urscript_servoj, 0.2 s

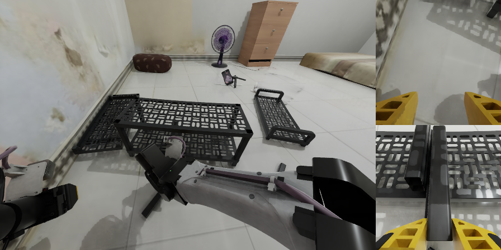R joints 50 100 61 -15 43 42, 348 25 126, 80 -9 -59, -11 -99 0, 22. L joints 37 47 45 -54 9 13, 190 331 178, 54 22 -82, 37 -93 0, 46. Camera 59 -2 547, 76 -5 -65, -4 -100 3
servoj([0.8783, 1.7381, 1.0633, -0.2579, 0.7526, 0.7299]) # right
rq_move(195) # right
servoj([0.6434, 0.8119, 0.7797, -0.9463, 0.1568, 0.2238]) # left
rq_move(129) # left

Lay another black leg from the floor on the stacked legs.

servoj([0.8764, 1.7679, 1.0762, -0.2308, 0.7581, 0.7286]) # right
rq_move(255) # right
